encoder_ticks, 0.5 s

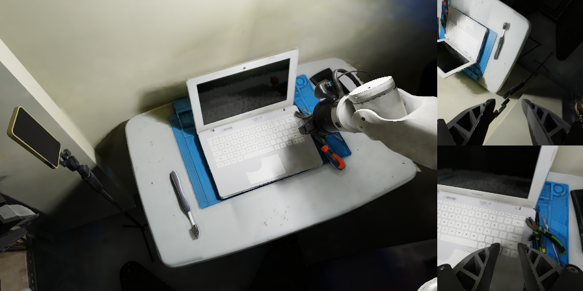R joints -23 -11 -1 -104 93 37 -13, 438 -324 130, 46 16 -87, 25 -97 -5, 25. L joints -36 16 14 -133 -11 -28 -83, 300 268 352, 32 -33 -89, -46 77 -45, 34. Camera 116 6 860, 40 -12 -91, -28 -96 0
1789,1928,2038,861,3109,2464,1899,25,1638,2234,2204,535,1922,1733,1100,34

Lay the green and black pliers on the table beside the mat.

1770,1932,2016,943,3017,2408,2053,26,1638,2234,2204,535,1922,1733,1100,35
